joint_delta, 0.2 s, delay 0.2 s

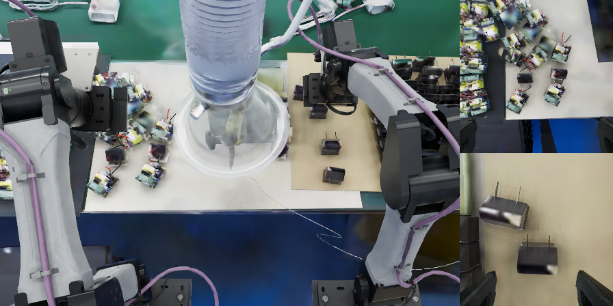R joints 9 111 81 -40 2 7, 433 -165 77, 33 2 -94, 3 -100 -1, 61. L joints 13 74 90 -80 6 12, 268 274 293, 45 0 -89, -1 -100 0, 90. Camera -86 44 909, 41 0 -91, 1 -100 0

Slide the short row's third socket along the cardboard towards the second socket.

R509522461558521540501
